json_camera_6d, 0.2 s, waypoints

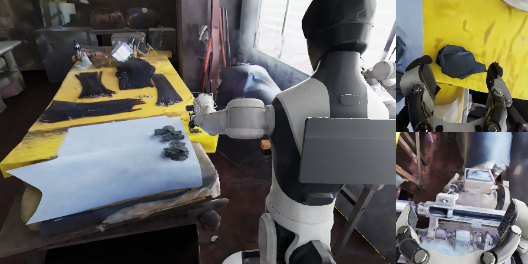R 728 -224 1202, -25 11 96, 95 -15 26, 120. L -12 -22 1515, -17 55 81, 93 -19 33, 71. Camera 780, 1 -86 -51
{"right": {"position": [0.728, -0.224, 1.202], "rotation": [-0.172, -0.983, 0.072, 0.954, -0.147, 0.263], "gripper": 0.120}, "left": {"position": [-0.012, -0.022, 1.515], "rotation": [-0.334, -0.811, 0.481, 0.926, -0.188, 0.327], "gripper": 0.071}}

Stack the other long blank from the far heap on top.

{"right": {"position": [0.728, -0.224, 1.202], "rotation": [-0.172, -0.983, 0.072, 0.954, -0.147, 0.263], "gripper": 0.120}, "left": {"position": [-0.019, -0.041, 1.504], "rotation": [-0.352, -0.828, 0.437, 0.909, -0.191, 0.370], "gripper": 0.072}}
